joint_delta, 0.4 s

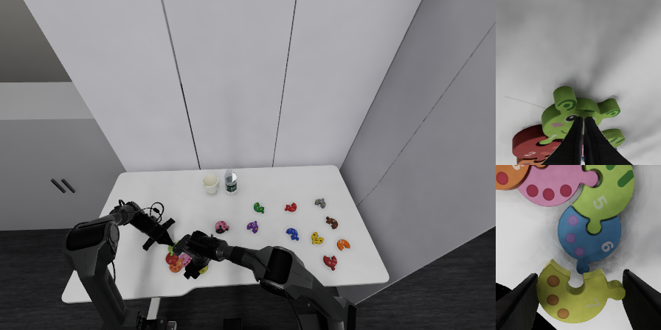R joints 66 133 -107 -1 65 14, 207 133 39, 6 10 -99, 78 -63 -2, 61. L joints 13 117 -65 -31 65 -9, 303 268 27, -19 -51 -84, 67 -69 27, 0. Camera -81 -15 880, 69 -4 -72, -5 -100 1

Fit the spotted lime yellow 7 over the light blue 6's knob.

R501498507495498505489 L498502504506492499500
